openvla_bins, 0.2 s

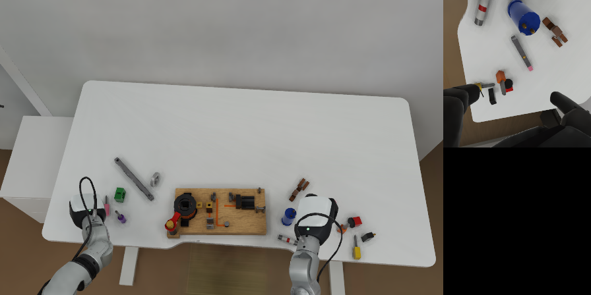R 259 189 1056, 42 14 90, -10 -98 20, 85, tips -8 59 198, -15 164 200, -17 98 120, -37 101 116, -58 103 121. L -377 226 1166, -25 48 84, -25 -87 42, 45, tips -6 74 201, -4 133 205, 5 92 124, 26 97 121, 46 101 126. Camera 1193, 0 -45 -89

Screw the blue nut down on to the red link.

128 128 128 128 128 128 236 128 128 128 128 128 128 128 128 128 128 128 128 128 128 128 124 134 142 128 128 128 131 128 128 128 128 128 128 128 128 128 128 128 128 128 128 128
